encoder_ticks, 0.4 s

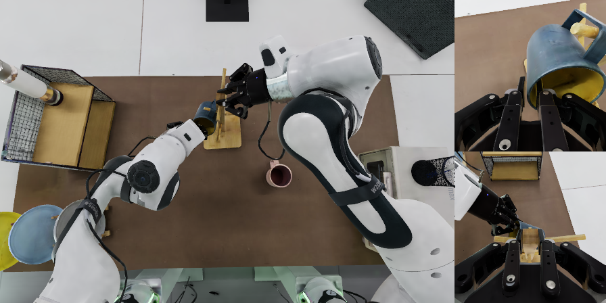R joints 0 36 32 -62 22 118 -64, 708 16 339, 11 70 -71, 99 -14 1, 26. L joints -34 14 9 -115 0 165 -11, 685 114 171, 57 -18 -80, -22 -97 5, 15. Camera 479 12 882, 15 -1 -99, -2 -100 1
2051,2455,2407,1346,2299,3391,1319,26,1664,2209,2147,739,2047,3923,1924,15

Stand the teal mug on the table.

2051,2455,2407,1346,2299,3391,1318,0,1664,2204,2146,737,2046,3915,1927,0
